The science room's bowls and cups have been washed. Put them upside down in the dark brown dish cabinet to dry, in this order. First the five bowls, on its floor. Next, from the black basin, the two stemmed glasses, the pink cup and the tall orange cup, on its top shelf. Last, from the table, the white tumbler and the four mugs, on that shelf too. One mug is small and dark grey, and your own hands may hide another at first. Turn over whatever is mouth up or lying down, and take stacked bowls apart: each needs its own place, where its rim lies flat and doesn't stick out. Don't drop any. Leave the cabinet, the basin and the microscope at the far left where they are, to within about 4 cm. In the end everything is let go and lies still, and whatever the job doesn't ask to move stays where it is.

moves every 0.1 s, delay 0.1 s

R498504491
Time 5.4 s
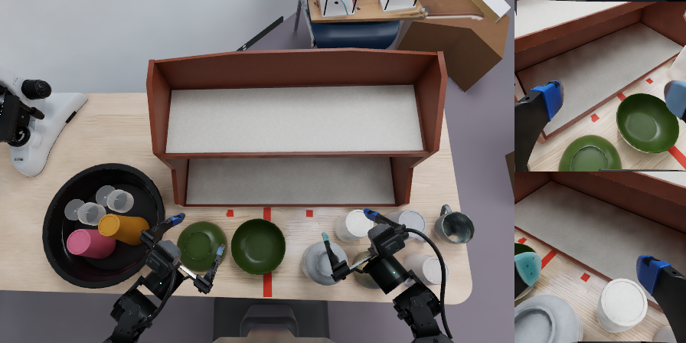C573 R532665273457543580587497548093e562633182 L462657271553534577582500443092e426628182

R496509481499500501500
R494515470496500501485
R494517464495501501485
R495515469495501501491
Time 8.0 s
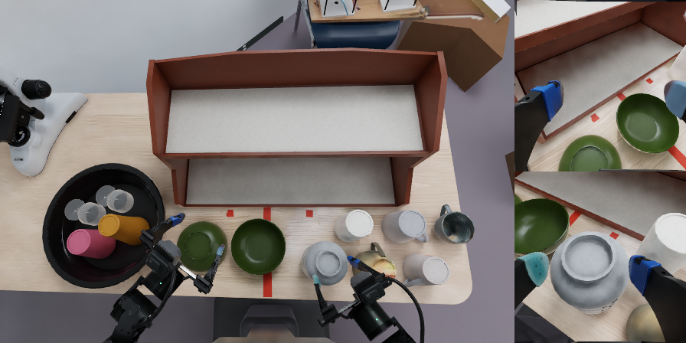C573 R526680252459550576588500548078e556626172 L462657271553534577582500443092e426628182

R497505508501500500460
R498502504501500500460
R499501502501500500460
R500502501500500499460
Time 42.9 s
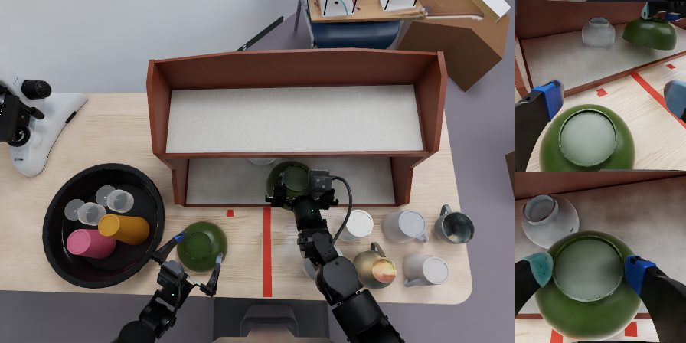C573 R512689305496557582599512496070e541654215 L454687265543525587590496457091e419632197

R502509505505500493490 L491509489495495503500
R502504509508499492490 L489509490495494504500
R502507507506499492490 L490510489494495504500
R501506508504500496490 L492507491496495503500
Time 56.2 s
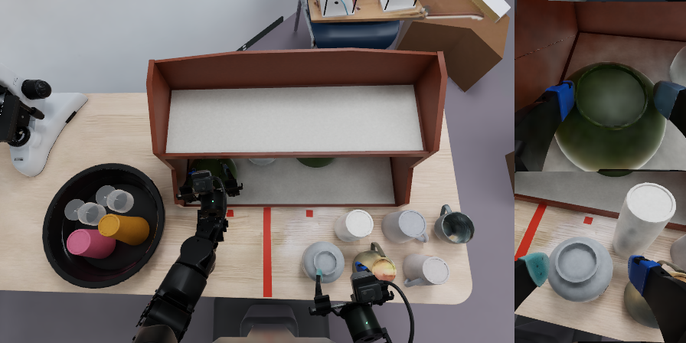C573 R530680250486560579598499518076e556622170 L454697316486540590599501515070e447651228

R493503492500496501500 L503507504
R495503493500497501500 L502506503
R496503495 L502506501497500500523
R498502497 L501505499497500500522
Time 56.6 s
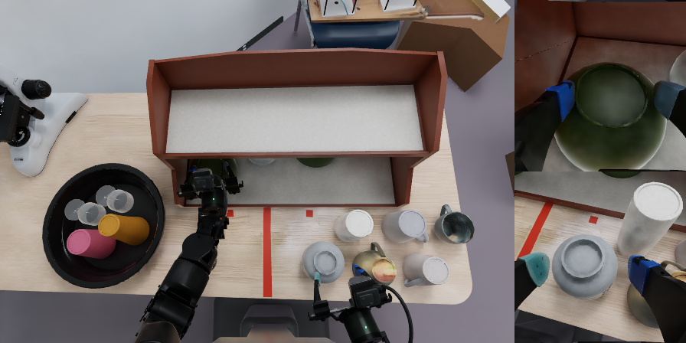C573 R529680249483559579598499522076e556622170 L454697318486539591599500515073e448650230

R498501498 L502505499498500500519
R498501499 L502502500
R498501499 L503502500
R498501499
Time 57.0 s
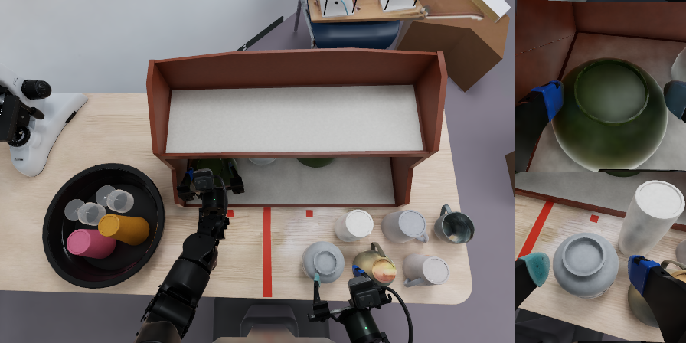C573 R528681248483559579598499522076e556622170 L454698317486540591599500515091e448651230

hold
hold
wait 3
R497508505 L501498497
R493516510 L501495494
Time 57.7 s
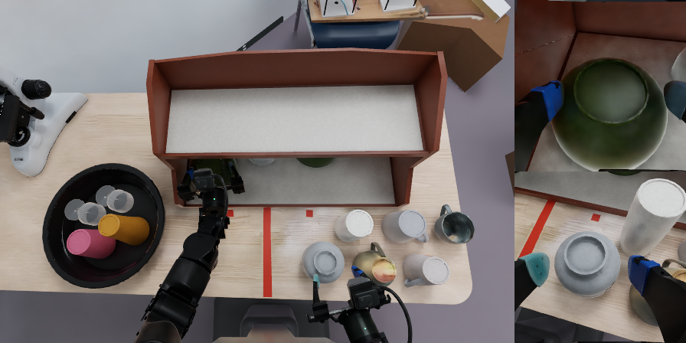C573 R528682248482560578597500523076e556623171 L454698317485541590599500516092e448651229

R494519515 L502489490
R495517517 L501485488
R497514516 L502480486
R497511513 L502478483
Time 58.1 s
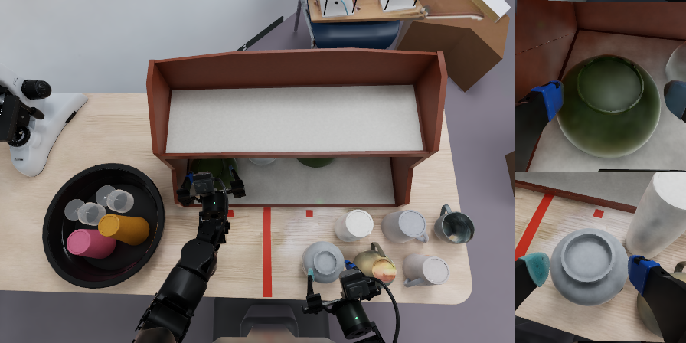C573 R526689252482560578597499523076e554629173 L455694312485542589599500516092e444651224

R499505509501500500460 L497475479503502499500
R499501505501500500460 L494473477503502499500
R500499502501500500460 L487473476
R500500502500501500460 L486472477e484492469
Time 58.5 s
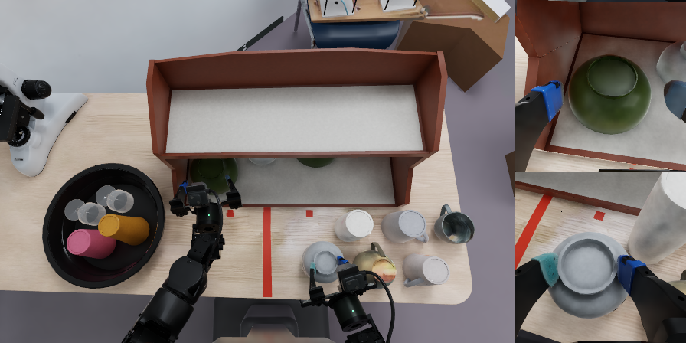C573 R525691254481560578597500524056e553632175 L453686303488542590599499514092e437649214

R501500501500501500460 L488480485e494495477
R500500501500501500460 L488480485
L484479484
L486481486
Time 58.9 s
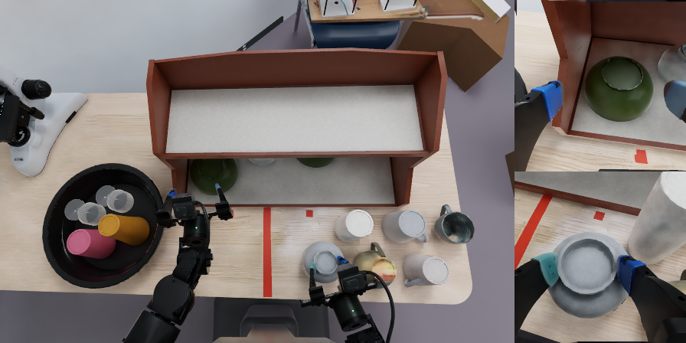C573 R525691254482560578597500523056e553632175 L447678296487541590599499515092e433646205

R501492501 L487481486
R501484501 L484478482501500500500e492487476
R500479500 L483479484e495488476
R501479499 L488482487501500501500
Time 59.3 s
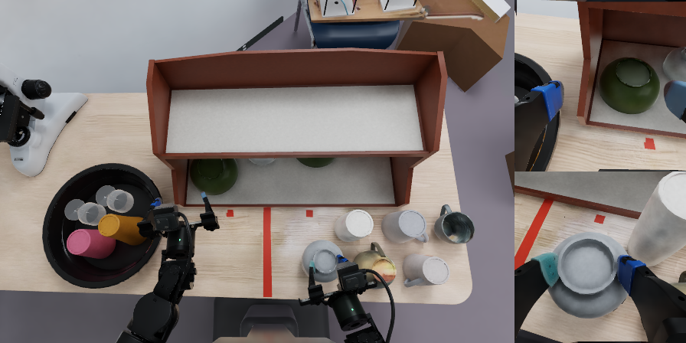C573 R524687255482560578597500522056e553631174 L441672290487542590599499515092e429642198

R501487498 L494488494
R502494499 L498493498
R502499499 L500496500
R502498500 L500496500
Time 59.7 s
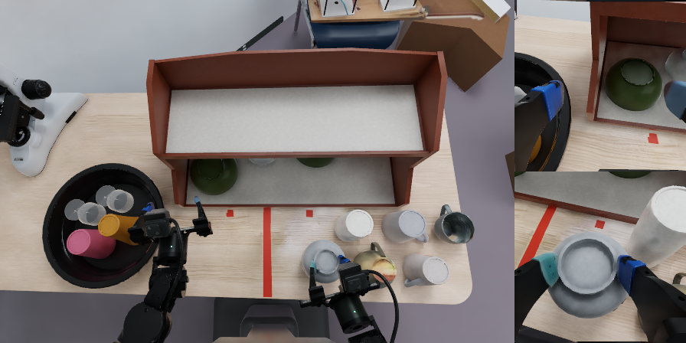C573 R525684254482560578597500522056e554629173 L440670288486542590599500515092e428640195

R501498500 L500496501
R501498500 L500496501
L499498500
L500498500
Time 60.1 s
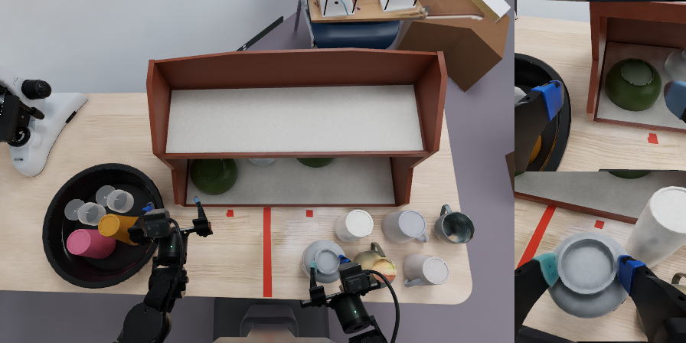C573 R525684254482560578597500523056e554629173 L440670288487541590599500515092e427639195

hold
hold
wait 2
R498493505499499499490
R495486510499498499490
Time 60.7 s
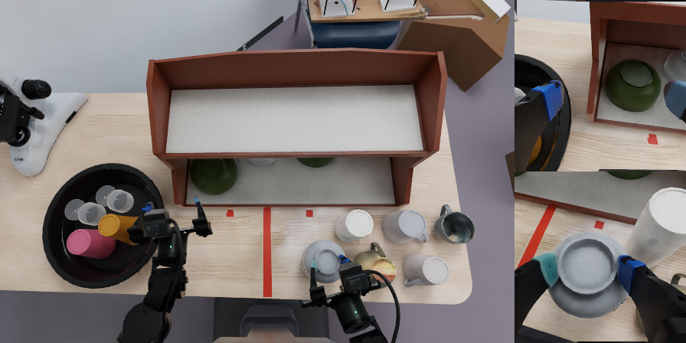C573 R525683255482561577597500523056e555629174 L440669288487541590599500515092e427639195

R488484521499497498490
R484488528499496497490
R485488527501496499490
R486491531502497500490
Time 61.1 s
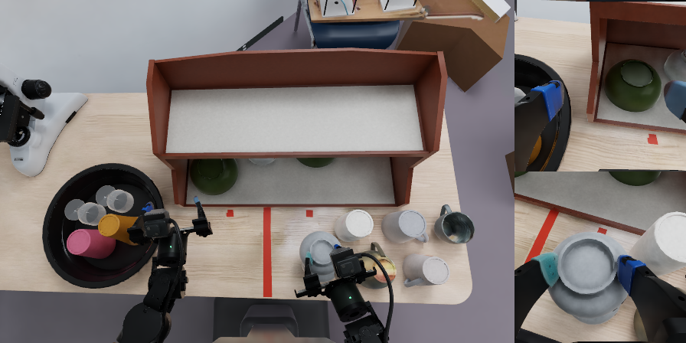C573 R521679262481565574596497528056e554634178 L440669288487541590599500515092e427639195

R484496534501497500490
R485495535502498500490
R487497537503498500490
R487501539502498500490
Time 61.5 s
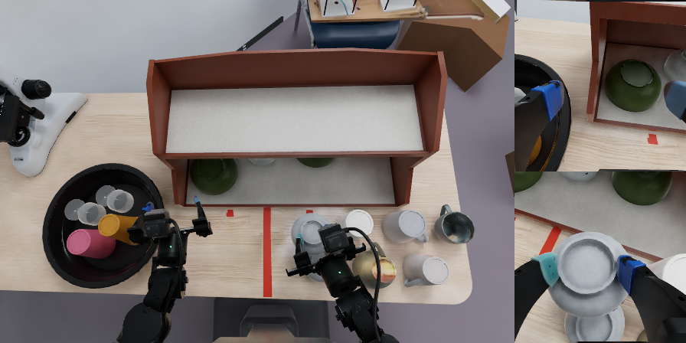C573 R516679273480565573595495531056e552643186 L440669288487541590599500515092e427639195

R489501536
R489502537502499501490
R489506538503498501490
R490507534
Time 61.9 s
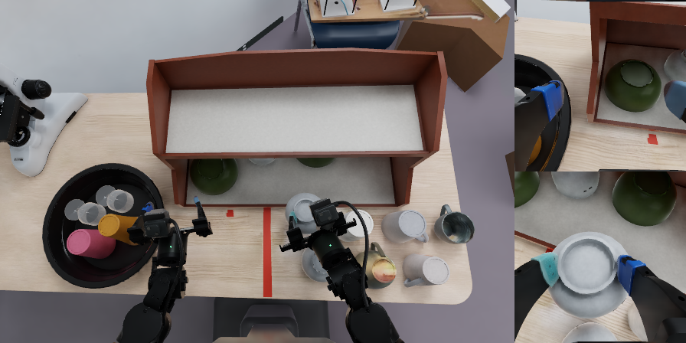C573 R514682286479565573594494532056e549650198 L440669288487541590599500515092e427639195

R492510533502499502490
R492514533502499504490
R494514527502500503490
R495512522502501504490
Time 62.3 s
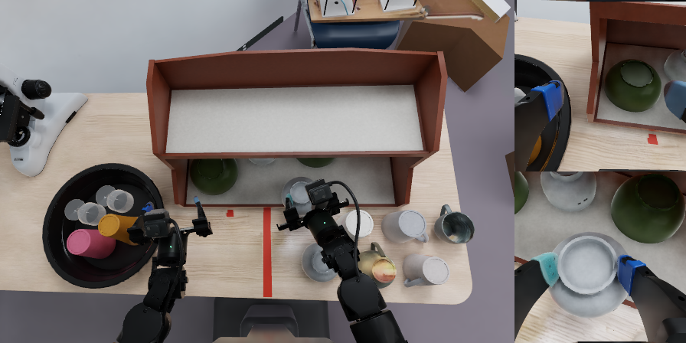C573 R513688297478563574595496532056e546653207 L440669288487541590599500515092e427639195

R495512518502500504490
R497512515501500504490
R497506510
R496503510
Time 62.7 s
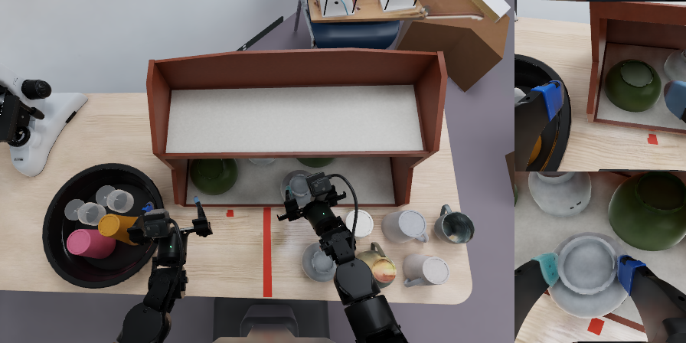C573 R513693301476561575595499531056e544654213 L440669288487541590599500515092e427639195

R496503511
R496503511
R495502510
R494500507
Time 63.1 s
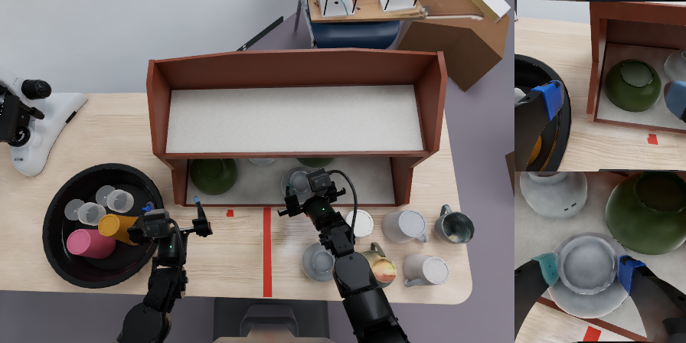C573 R513695304476561575595499531056e543654216 L440669288487541590599500515092e427639195

R495501505
R495503505
R495505505
R494502503501499501533e502499507
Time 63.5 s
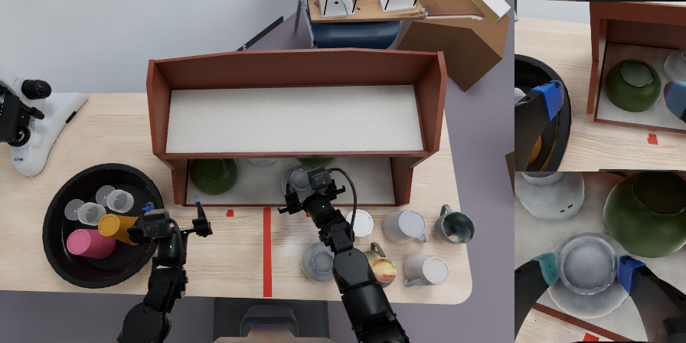C573 R514696306476560576595500531056e543654217 L440669288487541590599500515092e427639195

R494501501500499501533e503499505
R497501500500499499527
R501502501500500498508
R499502500
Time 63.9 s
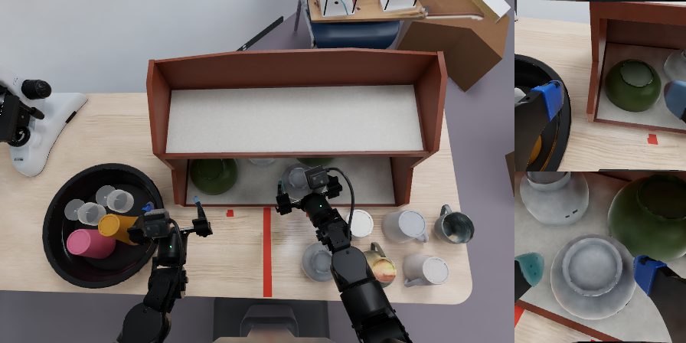C573 R512696306475559577595501531087e543654218 L440669288487541590599500515092e427639195

R499502500
hold
hold
hold
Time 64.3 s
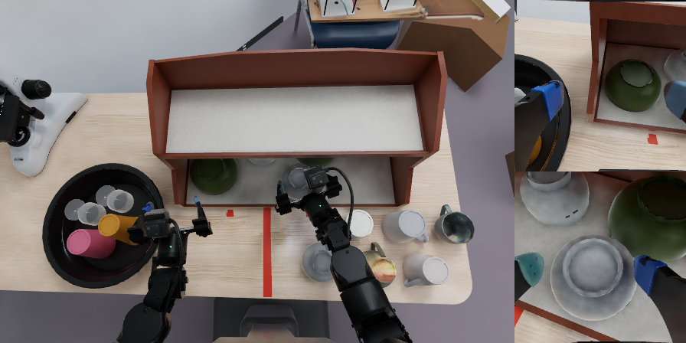C573 R512696306475559577595500531087e544654218 L440669288487541590599500515092e427639195

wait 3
R501495498
R503490497
R506481494
R509479489
R506476481499499498500
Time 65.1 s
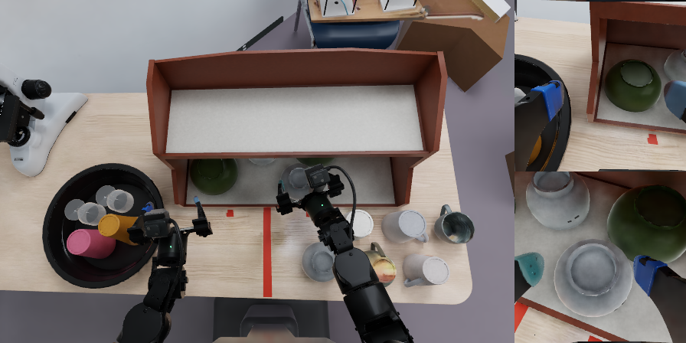C573 R513690305475559577595499532087e546653215 L440669288487541590599500515092e427639195

R502477473499497495500
R500483465500498496500
R501490461500499497500
R500497463498499498500
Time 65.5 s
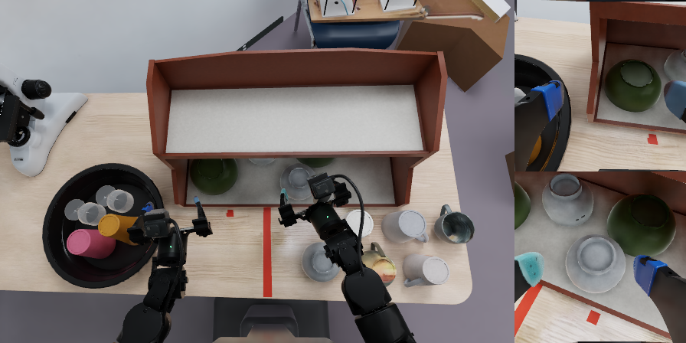C573 R513681295476560577594494534087e550651206 L440669288487541590599500515092e427639195

R501501462498499499491
R503502460498500500491
R504504462498500500494
R507507463498501501500
